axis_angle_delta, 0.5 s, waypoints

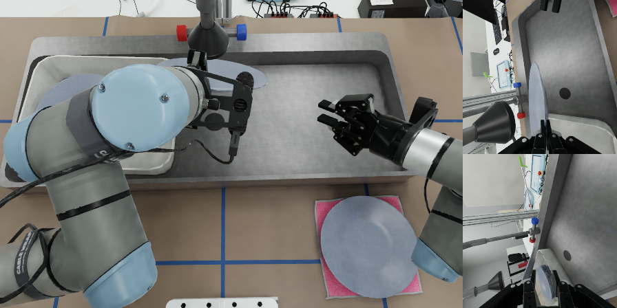R 488 -220 258, 63 66 -41, -43 -15 -89, 32. L 508 28 320, 59 -12 -80, -78 15 -60, 4. Camera 193 -13 801, 35 -2 -94, -2 -100 2

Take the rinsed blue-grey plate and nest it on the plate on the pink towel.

right rotation: -0.94 -0.33 0.08 0.1; gripper: 4.0
left position: -0.1 -5.6 -4.3; rotation: -0.49 -0.74 -0.46 18.6; gripper: 0.0
